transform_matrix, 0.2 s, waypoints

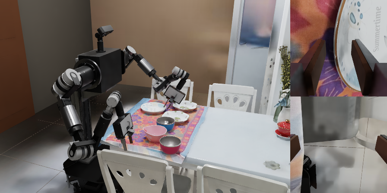R 403 -472 65, 21 1 -98, 0 -100 -1, 74. L 441 187 47, -48 -5 -88, -87 -8 48, 24. Camera 940 -1681 836, -32 88 -34, 94 34 0
right matrix: 0.977 0.002 0.215 0.403 0.000 -1.000 0.010 -0.472 0.215 -0.010 -0.977 0.065; gripper: 0.074
left matrix: 0.099 -0.873 -0.478 0.441 -0.995 -0.084 -0.052 0.187 0.005 0.481 -0.877 0.047; gripper: 0.024

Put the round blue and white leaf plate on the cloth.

left matrix: 0.102 -0.872 -0.478 0.435 -0.995 -0.088 -0.051 0.186 0.002 0.481 -0.877 0.034; gripper: 0.023
